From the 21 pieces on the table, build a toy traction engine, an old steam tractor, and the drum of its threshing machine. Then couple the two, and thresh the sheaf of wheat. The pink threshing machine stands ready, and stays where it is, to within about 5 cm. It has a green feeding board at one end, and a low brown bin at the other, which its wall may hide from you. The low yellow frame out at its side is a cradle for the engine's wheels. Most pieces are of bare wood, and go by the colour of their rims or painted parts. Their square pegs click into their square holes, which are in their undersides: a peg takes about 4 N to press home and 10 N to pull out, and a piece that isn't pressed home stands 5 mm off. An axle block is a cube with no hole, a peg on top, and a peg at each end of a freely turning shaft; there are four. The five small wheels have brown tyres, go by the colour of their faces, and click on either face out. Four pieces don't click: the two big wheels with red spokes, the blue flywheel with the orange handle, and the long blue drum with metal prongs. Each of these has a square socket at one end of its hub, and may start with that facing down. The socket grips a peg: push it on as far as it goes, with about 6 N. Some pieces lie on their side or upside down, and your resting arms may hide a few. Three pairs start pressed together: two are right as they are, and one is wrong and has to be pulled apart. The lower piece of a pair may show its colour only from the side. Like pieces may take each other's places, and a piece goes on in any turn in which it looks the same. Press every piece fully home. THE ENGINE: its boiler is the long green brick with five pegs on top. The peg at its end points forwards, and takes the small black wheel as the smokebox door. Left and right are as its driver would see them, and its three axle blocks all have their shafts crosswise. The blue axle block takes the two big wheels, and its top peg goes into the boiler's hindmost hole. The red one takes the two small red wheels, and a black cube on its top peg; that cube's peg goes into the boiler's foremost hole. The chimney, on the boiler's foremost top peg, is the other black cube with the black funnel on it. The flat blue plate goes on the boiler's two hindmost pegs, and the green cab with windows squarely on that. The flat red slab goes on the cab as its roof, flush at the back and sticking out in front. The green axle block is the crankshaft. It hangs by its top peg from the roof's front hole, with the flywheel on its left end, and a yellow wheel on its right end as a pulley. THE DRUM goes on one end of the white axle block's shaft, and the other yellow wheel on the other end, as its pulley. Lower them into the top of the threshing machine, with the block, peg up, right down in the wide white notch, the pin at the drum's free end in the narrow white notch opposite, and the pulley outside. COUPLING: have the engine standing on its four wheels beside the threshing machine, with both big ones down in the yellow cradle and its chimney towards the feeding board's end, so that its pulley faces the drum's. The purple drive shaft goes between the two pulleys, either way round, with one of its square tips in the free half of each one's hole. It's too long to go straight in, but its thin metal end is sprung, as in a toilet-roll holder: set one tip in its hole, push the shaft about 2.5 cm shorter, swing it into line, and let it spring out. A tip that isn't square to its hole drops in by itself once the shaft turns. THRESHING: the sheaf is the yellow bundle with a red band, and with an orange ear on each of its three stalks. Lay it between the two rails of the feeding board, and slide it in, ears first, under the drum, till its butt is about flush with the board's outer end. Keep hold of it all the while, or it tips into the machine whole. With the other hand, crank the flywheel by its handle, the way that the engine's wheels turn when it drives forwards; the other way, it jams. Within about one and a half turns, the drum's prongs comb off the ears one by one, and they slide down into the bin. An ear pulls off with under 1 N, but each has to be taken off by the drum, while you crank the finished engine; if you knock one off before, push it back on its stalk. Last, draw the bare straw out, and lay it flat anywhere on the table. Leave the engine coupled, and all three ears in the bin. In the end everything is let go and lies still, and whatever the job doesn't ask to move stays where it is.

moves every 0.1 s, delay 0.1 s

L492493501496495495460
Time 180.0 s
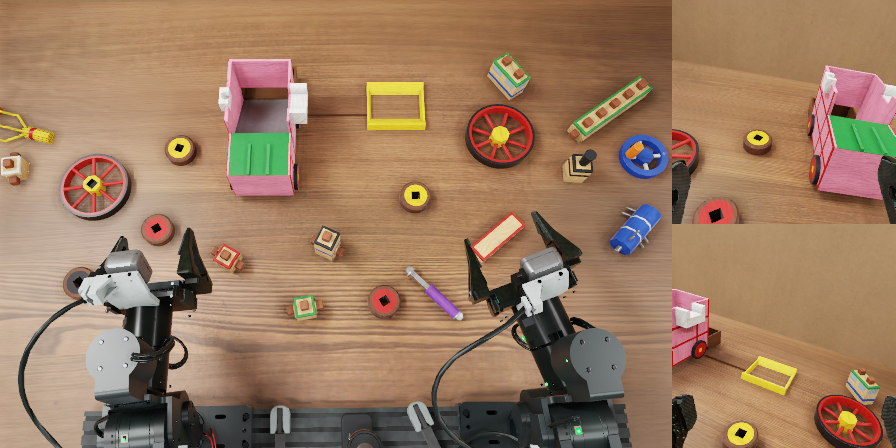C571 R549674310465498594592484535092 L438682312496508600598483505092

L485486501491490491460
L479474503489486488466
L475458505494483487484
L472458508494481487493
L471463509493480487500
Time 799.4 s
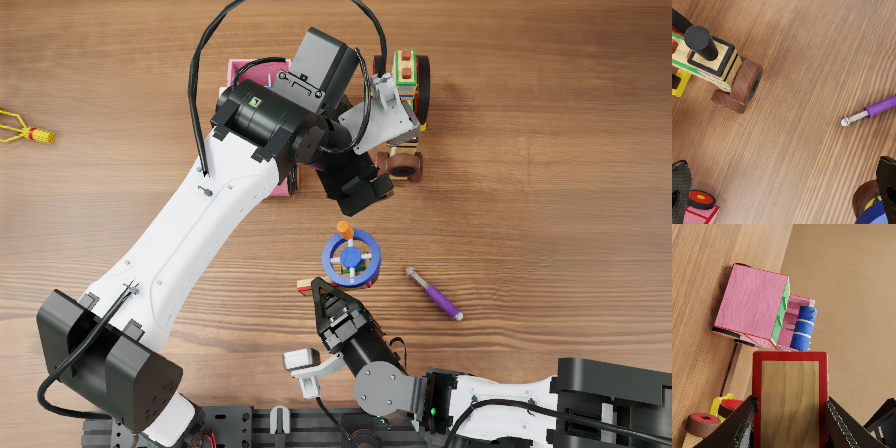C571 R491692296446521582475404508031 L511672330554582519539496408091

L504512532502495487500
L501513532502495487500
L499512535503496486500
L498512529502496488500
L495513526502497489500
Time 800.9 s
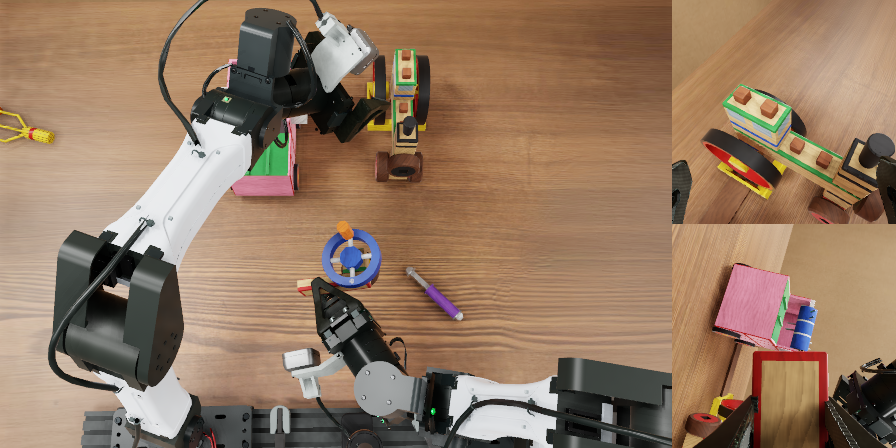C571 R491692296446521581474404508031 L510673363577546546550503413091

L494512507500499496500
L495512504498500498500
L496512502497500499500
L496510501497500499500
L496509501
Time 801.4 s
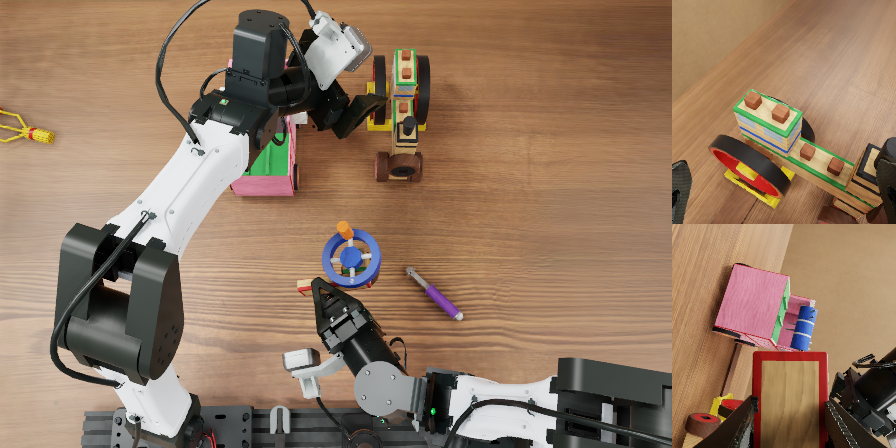C571 R491692296446521581474404508031 L510674365578542547550503414091

L496509501
L496509501
L497508500
L499505500
hold
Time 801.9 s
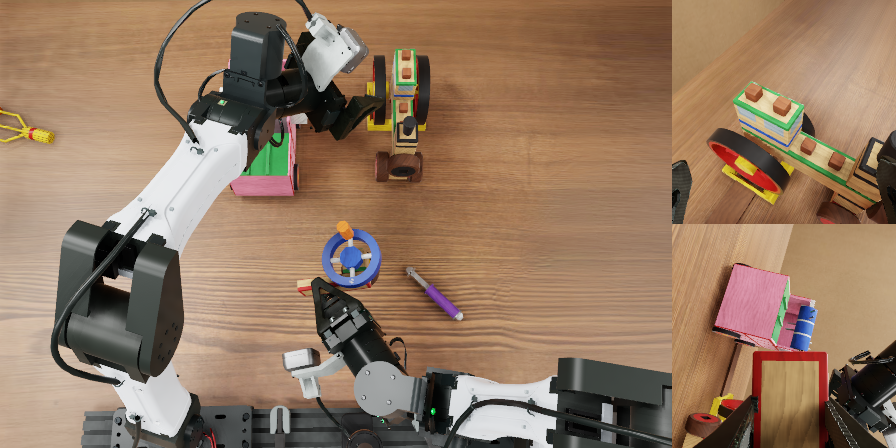C571 R491692296446521581474404508031 L509676365578542546551501414091

hold
hold
R503491506502503501490 L499493500502500499500
R507482512504506502490 L499486500503501498500
R506481511504506503490 L499487500503501499500
R504483509503505504490 L500488499
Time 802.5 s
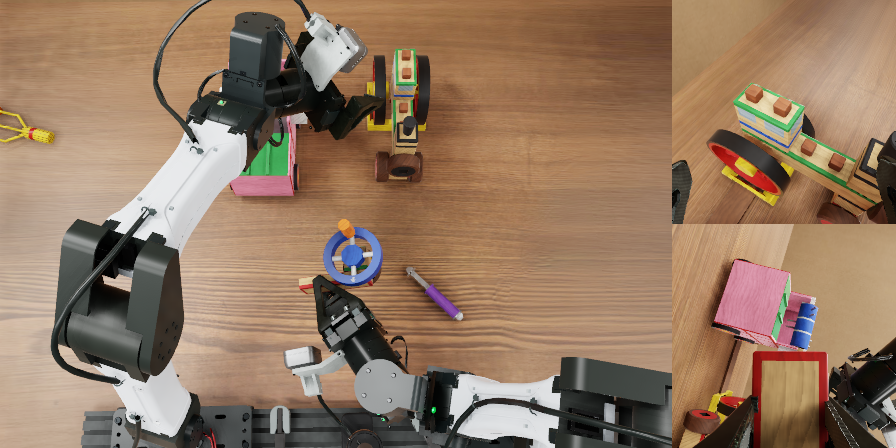C571 R492691297447520582473404507031 L509675365579541546550501414091

R502487506502504503490 L501488499
R502488506502503503490 L501489499
R502488506502503504490 L501489499
R501488505502503504490 L501489499
R500489504501503503490 L501489499
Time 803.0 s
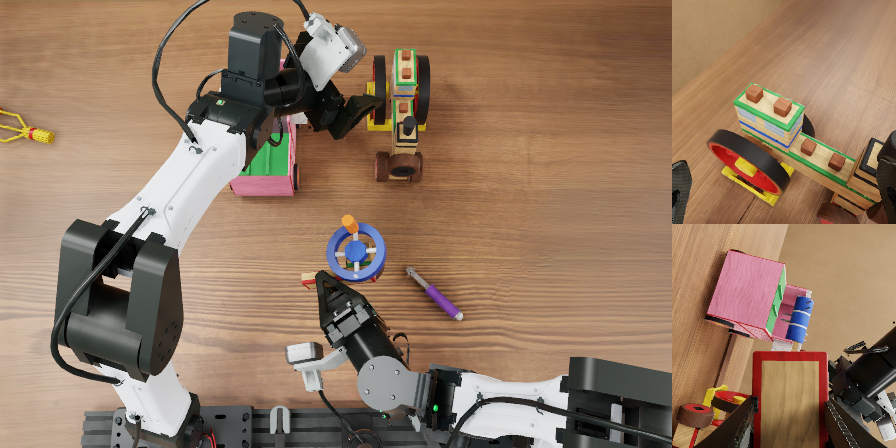C571 R492690298448519583473404506031 L509675365579541546550500414091

R500491503501502503490 L501489499
R499493502501501503490 L501489500
R498496501 L500489500
R498498501 L501490500
L501491500
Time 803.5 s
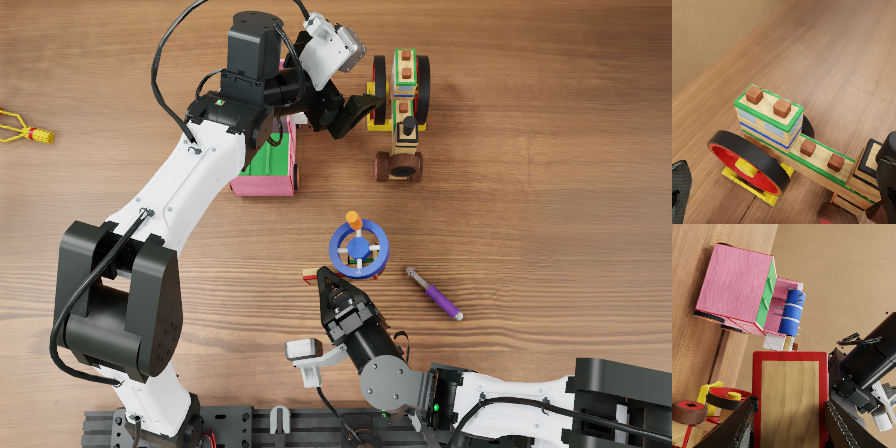C571 R493688299449517585476403505031 L509674365579541546550501414091

L501494501
L501496501
L501497501
hold
hold
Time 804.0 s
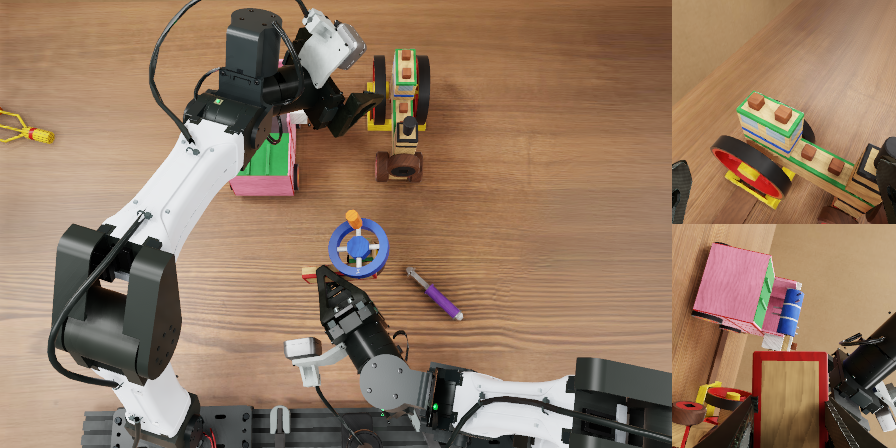C571 R493687299449516585477403505031 L509673365579540547550502413091

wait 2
R499502499
R499502499 L501504499499500500500
L501507499498499501500
L501510499
L501512499497499502500
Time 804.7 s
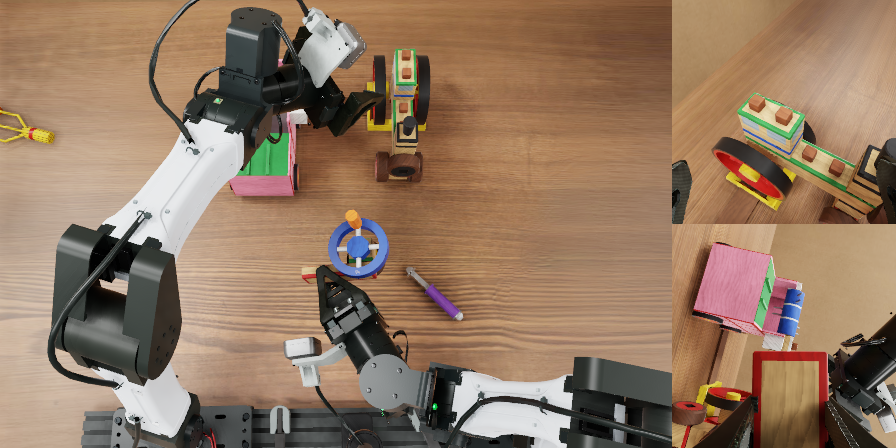C571 R493687299450517585477403505031 L509672365579540547550502413091

L500515500497499502500
L500515500497499502500
L500514501498499502500
L501514501497499502500
L500514501497499502500
L501513501498499502500
L501512501
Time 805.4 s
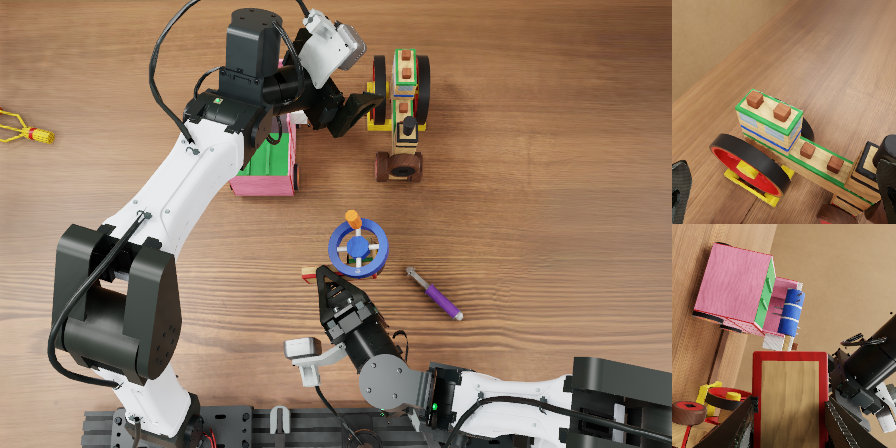C571 R493687299450517585477403505031 L509673365579541546550502413091

L501513501498499502500
L500512501
L499512501
L499510501
L500508500
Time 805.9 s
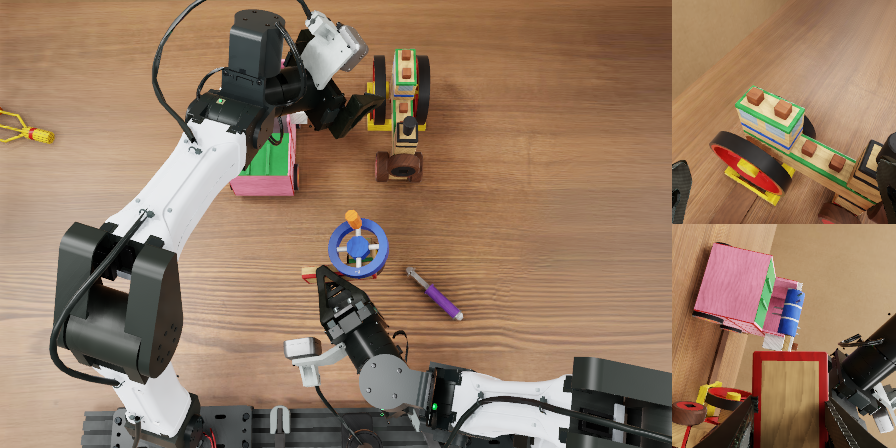C571 R493687299450517585477403505031 L509675365578542546550502414091

L500505499
L500503499
L500503499
L500503499
L500503499
L500503499
L500502499
L500502499
hold
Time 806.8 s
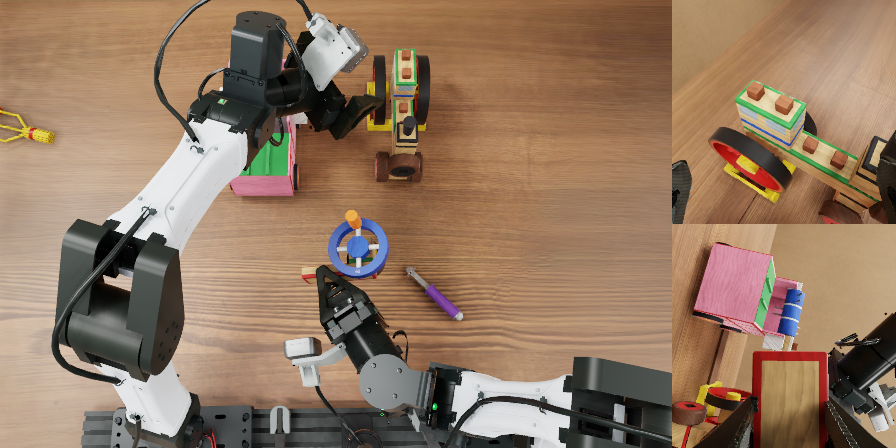C571 R493687299450517585477403505031 L509676365578543546551501414091

hold
hold
hold
R507481512494503504490
R515463524489506508490
R513447534486510517490
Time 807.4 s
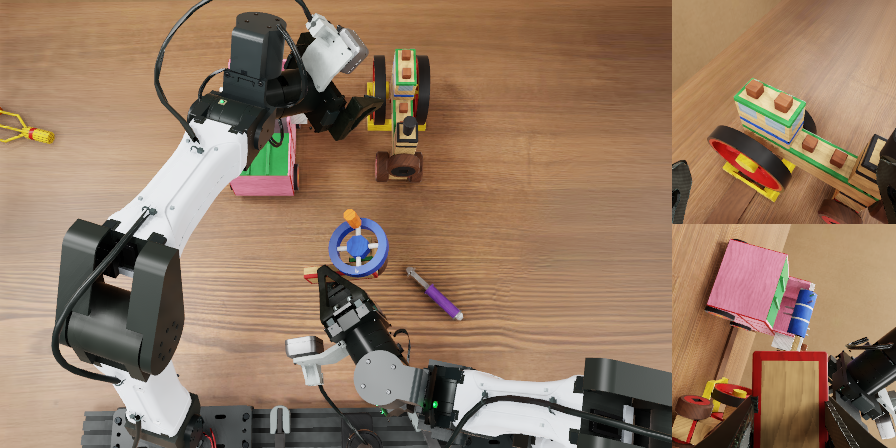C571 R495689301453524585470405510031 L509676365578543546551501414091

R504444535484511524490
R502461533482510521490
R504470531481511520490
R506469529482512521490
R507469529483513522490
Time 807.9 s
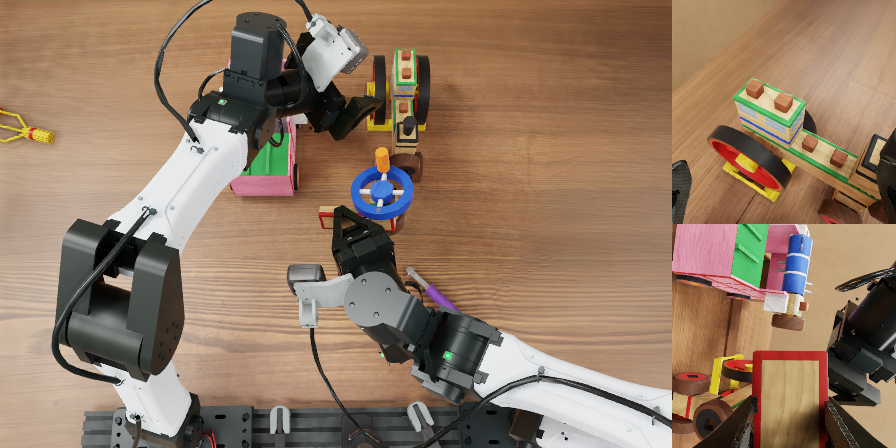C571 R499674315464537586488407534031 L509676365578543546551501414091

R509474528483514521490
R510479527483514519490
R512480525483515519490
R513479524484516519490
R514480522485517519490
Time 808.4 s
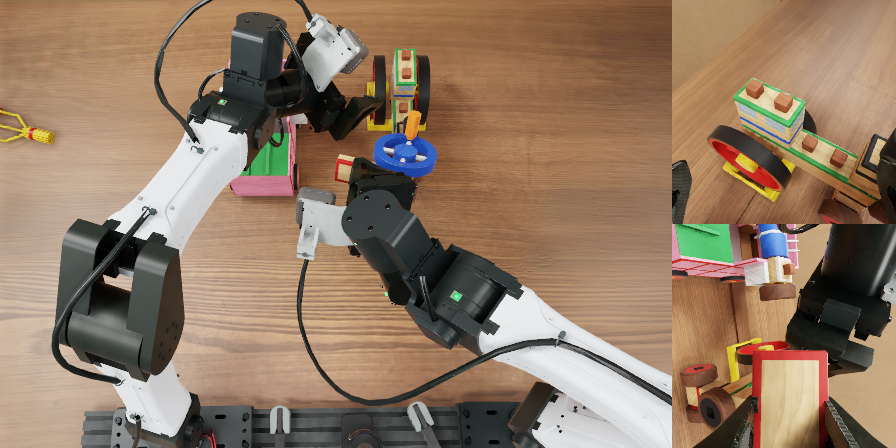C571 R505666327473550582513417555031 L509676365578543546551501414091

R515481521486517519490
R517483520486518519490
R518485520487519518490
R518486519488519518490
R518487517488519518490
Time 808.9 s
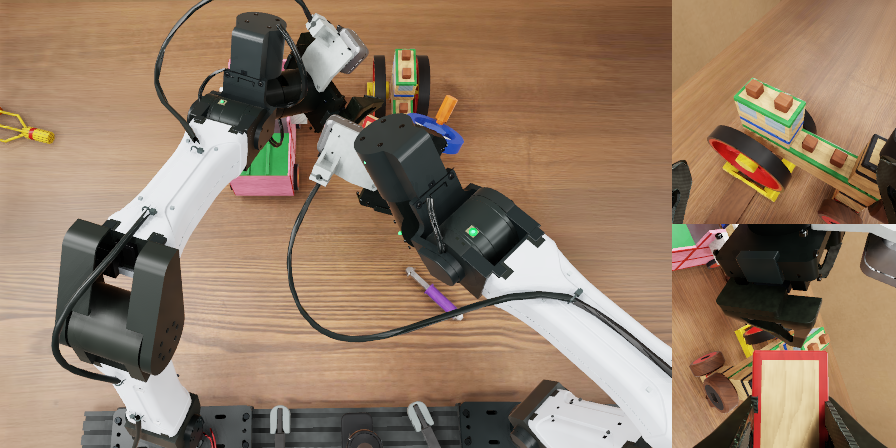C571 R512660335483562576540434563031 L509676365578543546551501414091

R520488516488520518490
R520488516489520518490
R519490515489521517490
R519492515489521517490
R519493515490522517490
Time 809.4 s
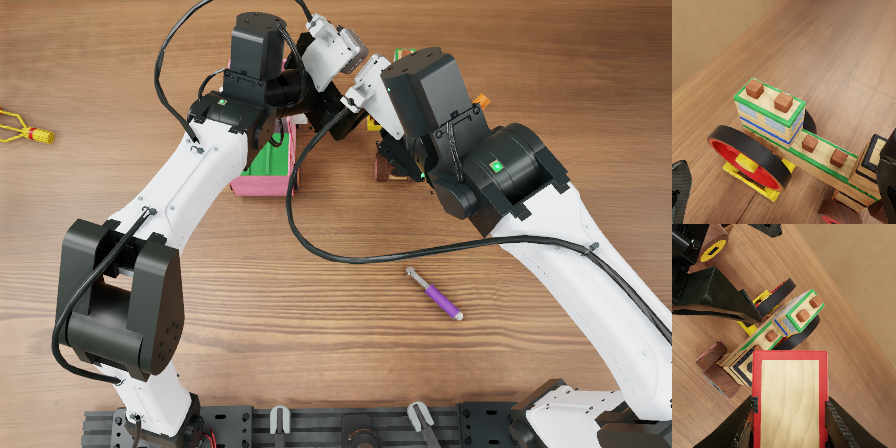C571 R521656342490572569566453559031 L509676365578543546551501414091

R520494515491522517490
R520496515492522517490
R519497515492522517490
R518500517492523516490
R517501519493523516490
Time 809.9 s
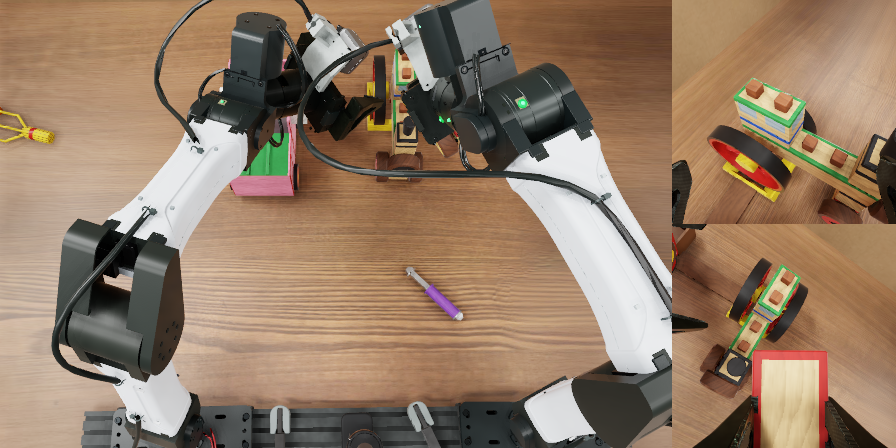C571 R529654349495578562587472542031 L509676365578543546551501414091

R516505523494524516490
R516507526495524516490
R510511531497522515490
R505515534499520514490
R501517534500518513490
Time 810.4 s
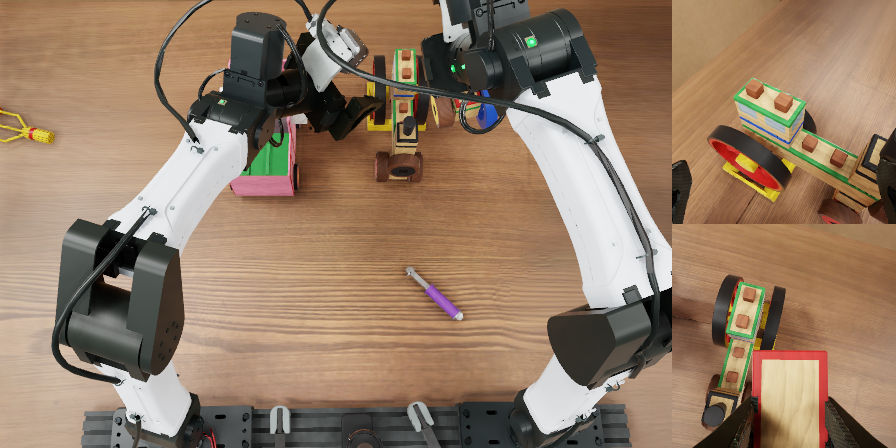C571 R535657361498581558598490517031 L509676365578543546551501414091

R494517534501514510490
R488516533501510508490
R486514528502508506490
R485514522500506504490
R486512517499505503490
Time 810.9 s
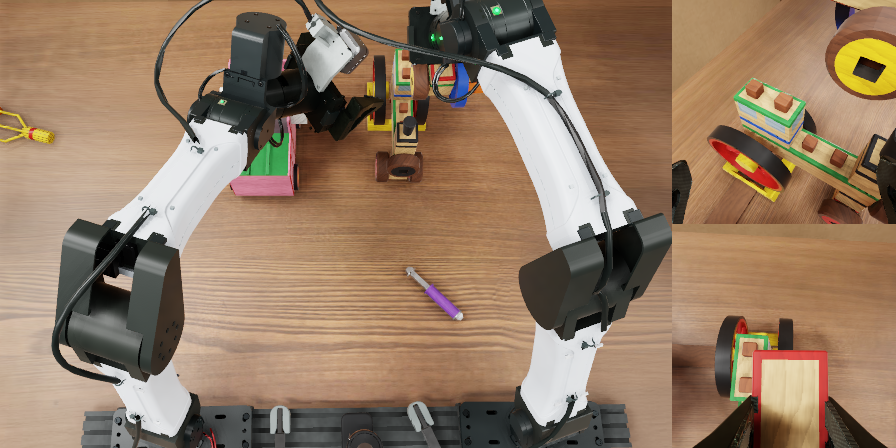C571 R531666375498580559600500503031 L509676365578543546551501414091

R488507511499503502490
R489508505498503501490
R490507504498502501490
R490507504498502501490
R492506501497502500490
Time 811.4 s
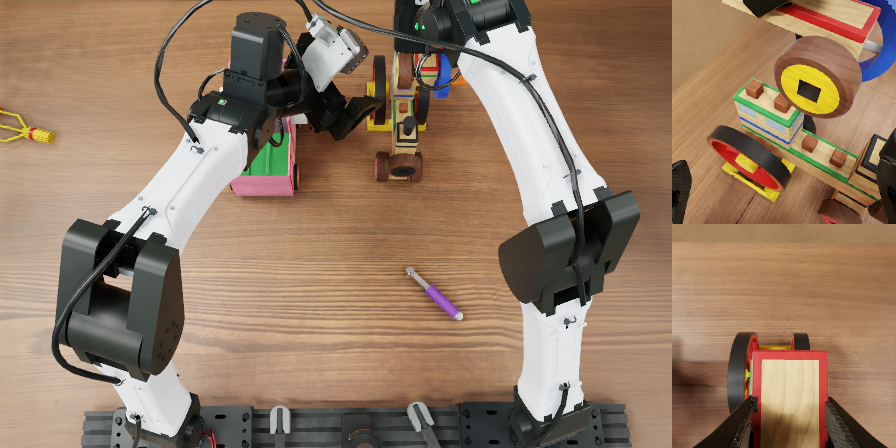C571 R527669381498581559600502501031 L509676365578543546551501414091

R493507498496502500490
R492506497496502500490
R492507497495502500490
R491508497495501501490
R491509497495501501490
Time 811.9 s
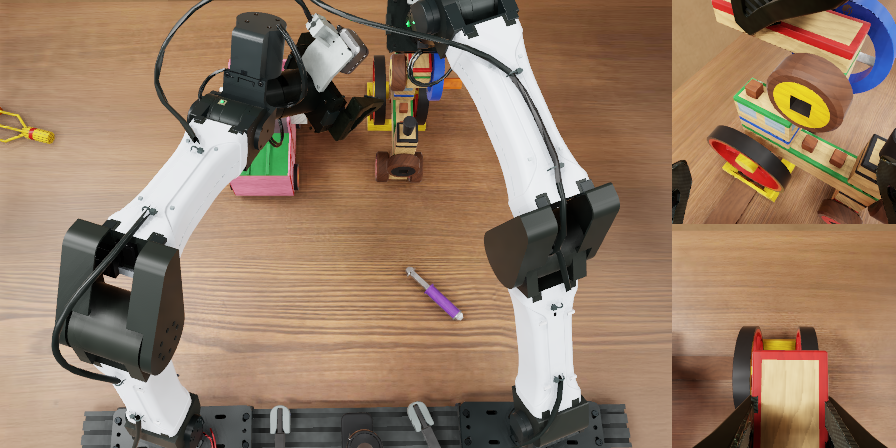C571 R526671381499584555600502500031 L509676365578543546551501414091

R493507496496501501490
R494504497
R494502496
R495502496
R495503496
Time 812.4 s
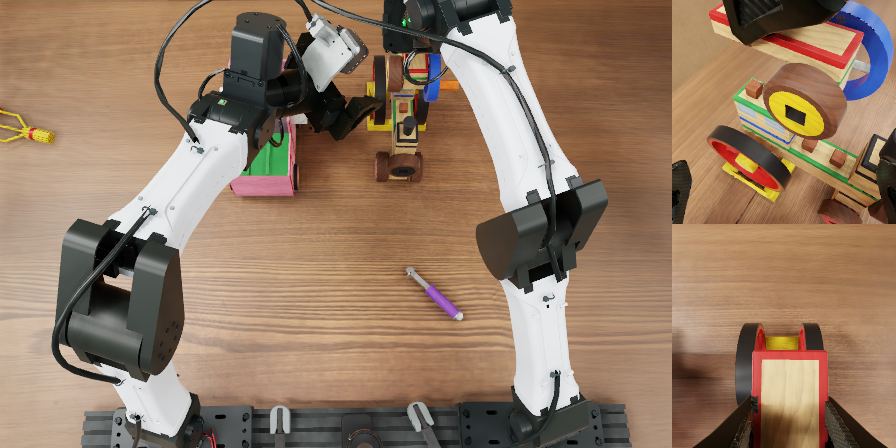C571 R525672381499585553600502499031 L509676365578543546551501414091

R495503496
R496503497
R498502498
hold
R501502499
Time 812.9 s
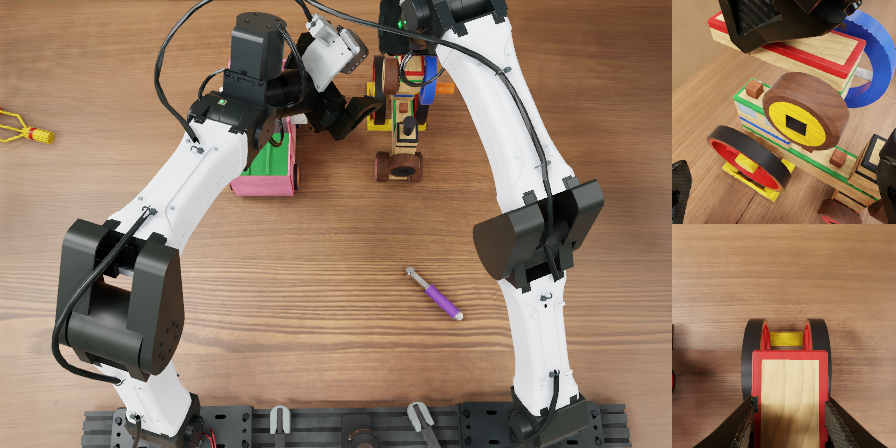C571 R523673380498586552600503499031 L509676365578543546551501414091

hold
hold
hold
hold
hold
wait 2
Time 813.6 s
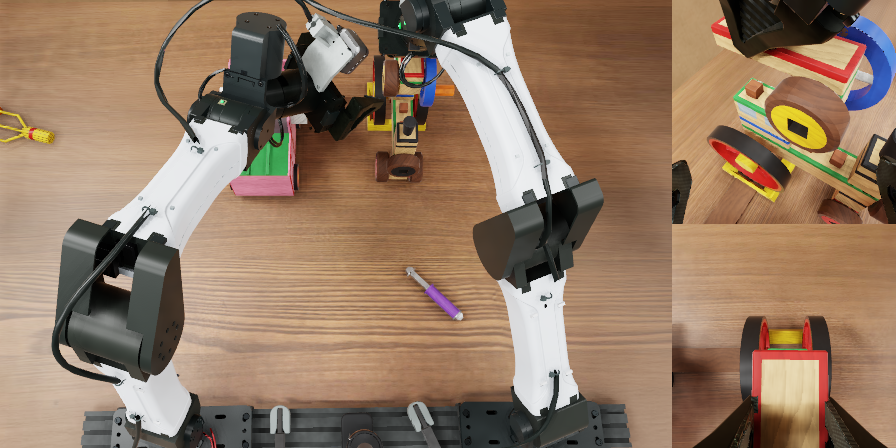C571 R523674380499586551600502498031 L509676365578543546551501414091

R500498500
R500497500
R500497500
R500500499
R500503498501500499490
R500503496
R501494496
R501485497505500501490
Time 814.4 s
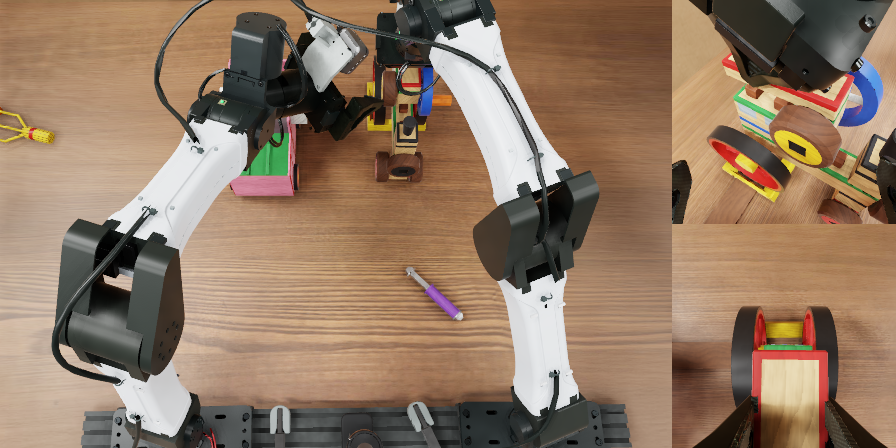C571 R523681380500588547600501499031 L509676365578543546551501414091

R501483498506501501490
R501486497505501501490
R501489497503501500490
R502488497
R501486498504501500490
